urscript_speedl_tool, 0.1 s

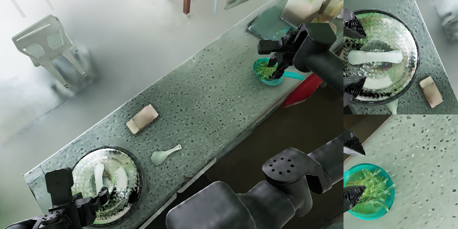R 466 825 545, 3 100 7, 4 -7 100, 53. L -251 701 9, -9 93 36, 97 0 23, 65. Camera 1010, 0 93 37, 100 0 0

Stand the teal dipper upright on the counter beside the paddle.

speedl(in_tool([-0.236, 0.100, 0.003, -0.13, -0.37, 0.19]), a=5) # right
rq_move(115) # right
speedl(in_tool([-0.004, 0.003, 0.007, 0.00, 0.00, 0.00]), a=5) # left
rq_move(97) # left
